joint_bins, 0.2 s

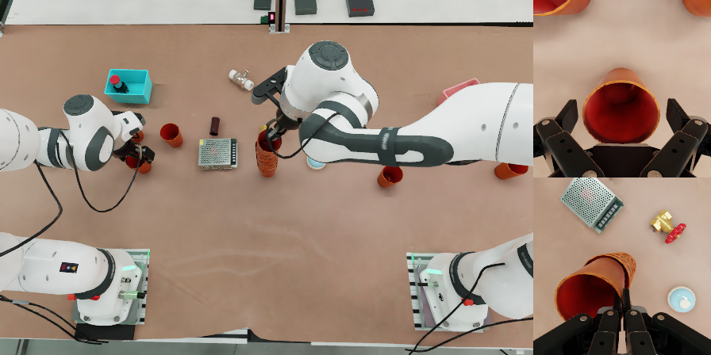R joints 32 11 23 -113 2 135 10, 360 12 263, 5 25 -97, 69 -71 -15, 5. L joints -3 -2 -3 -163 -1 160 -1, 362 483 62, 0 -1 -100, -11 -99 1, 88. Camera -39 29 1061, 32 2 -95, 1 -100 -1

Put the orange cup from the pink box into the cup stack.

129 136 128 139 124 117 131 0 128 127 128 129 127 125 128 255
